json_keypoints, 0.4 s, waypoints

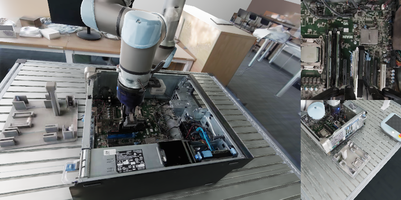R 455 -94 109, 0 1 -100, 100 0 0, 16. Camera 774 -177 505, -70 31 -64, 22 95 22
{"arm": {"points": [455.5, -95.4, 229.2, 437.0, -94.1, 109.3, 473.2, -94.0, 109.2]}}

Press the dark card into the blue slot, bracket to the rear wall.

{"arm": {"points": [457.1, -101.2, 232.5, 447.0, -100.1, 112.6, 467.0, -100.1, 112.5]}}
